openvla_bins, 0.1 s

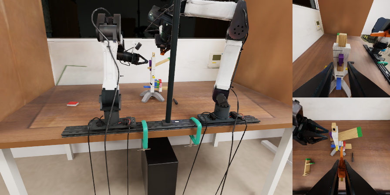R 87 -247 827, -9 43 90, 99 -4 12, 13. L -2 -224 958, 96 17 21, 16 28 -95, 33. Camera 378, 0 -93 -36

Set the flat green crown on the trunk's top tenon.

128 128 128 128 128 128 1 117 127 127 130 121 128 194
